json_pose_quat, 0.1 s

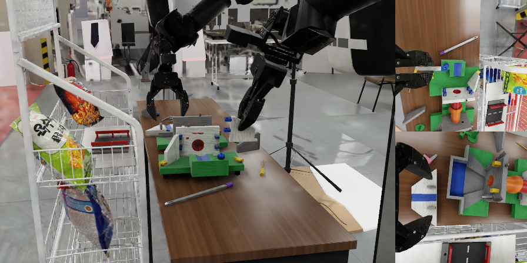R 504 -315 61, -1 34 -94, 100 1 -1, 84. L 391 114 166, 34 -21 -92, -8 -98 20, 9. Camera 698 1046 438, -20 -94 -29, -98 21 0
{"right": {"position": [0.504, -0.315, 0.061], "rotation": [0.125, -0.695, -0.698, -0.120], "gripper": 0.084}, "left": {"position": [0.391, 0.114, 0.166], "rotation": [0.104, 0.978, -0.025, 0.177], "gripper": 0.009}}

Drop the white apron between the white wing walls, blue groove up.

{"right": {"position": [0.504, -0.316, 0.061], "rotation": [0.125, -0.695, -0.698, -0.119]}, "left": {"position": [0.394, 0.106, 0.168], "rotation": [0.094, 0.974, -0.102, 0.181], "gripper": 0.000}}
